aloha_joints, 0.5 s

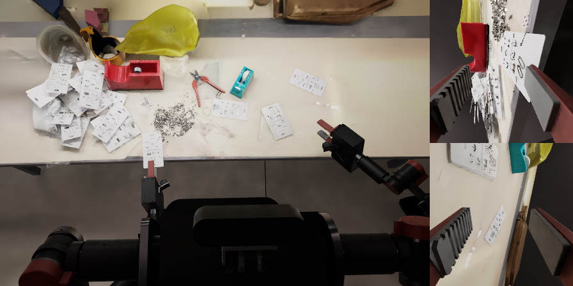R joints 111 -23 -132 -112 51 17 -77, 397 -325 109, 77 48 -43, 36 23 90, 47. L joints -39 -89 131 -107 122 47 -19, 288 253 43, 96 9 -26, -25 -7 -97, 44. Camera 17 50 1187, 30 -1 -95, -2 -100 0
[-0.689, -1.550, 2.294, -1.874, 2.137, 0.812, -0.324, 0.63, 1.935, -0.400, -2.296, -1.952, 0.888, 0.303, -1.344, 0.68]

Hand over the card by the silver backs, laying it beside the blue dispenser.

[-0.727, -1.521, 2.278, -1.803, 2.158, 0.836, -0.393, 0.64, 1.935, -0.400, -2.296, -1.952, 0.888, 0.303, -1.344, 0.69]
